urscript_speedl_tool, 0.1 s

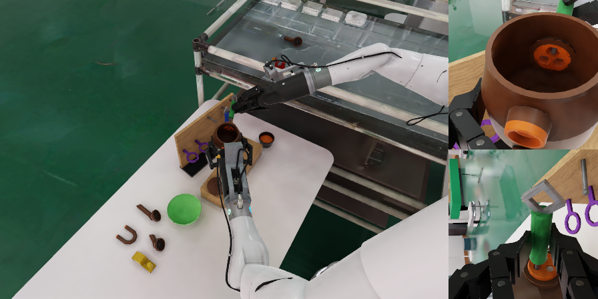R 32 668 672, -92 38 -7, 36 91 22, 16. L 6 710 595, -11 10 99, 99 1 11, 86. Camera 928, 0 79 61, 100 0 0

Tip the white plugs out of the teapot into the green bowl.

speedl(in_tool([0.077, 0.003, -0.027, 0.00, 0.00, 0.00]), a=5) # right
rq_move(251) # right
speedl(in_tool([0.000, 0.000, 0.000, 0.00, 0.00, 0.00]), a=5) # left
rq_move(42) # left
